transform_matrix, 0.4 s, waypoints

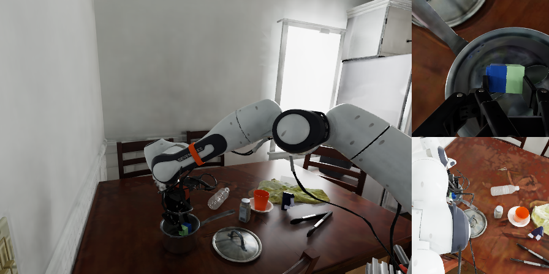R 679 47 82, -30 -16 -94, -7 99 -15, 42. Camera 182 574 601, 59 -78 -22, -79 -61 3
matrix: -0.952 -0.069 -0.297 0.679 -0.020 0.986 -0.165 0.047 0.304 -0.151 -0.941 0.082; gripper: 0.042

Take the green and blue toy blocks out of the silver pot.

matrix: -0.945 -0.071 -0.319 0.680 -0.025 0.989 -0.146 0.052 0.326 -0.130 -0.936 0.139; gripper: 0.003
